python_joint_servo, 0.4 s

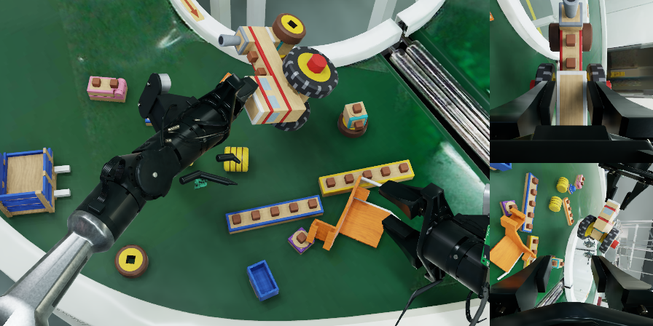R joints 7 85 -56 78 40 1, 370 -102 201, 57 70 -43, 34 28 90, 52. L joints -18 97 -75 -42 11 -32, 487 118 228, 83 -39 -39, 25 -37 90, 31. Camera 10 22 1019, 42 9 -90, 20 -98 0
right.servo_j([0.126, 1.482, -0.972, 1.354, 0.706, 0.019])
right.gripper.move(0.052)
left.servo_j([-0.316, 1.694, -1.302, -0.735, 0.188, -0.561])
left.gripper.move(0.031)

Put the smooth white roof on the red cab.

right.servo_j([0.133, 1.499, -0.979, 1.344, 0.706, 0.032])
left.servo_j([0.035, 1.723, -1.526, -0.651, 0.621, -0.137])
left.gripper.move(0.000)
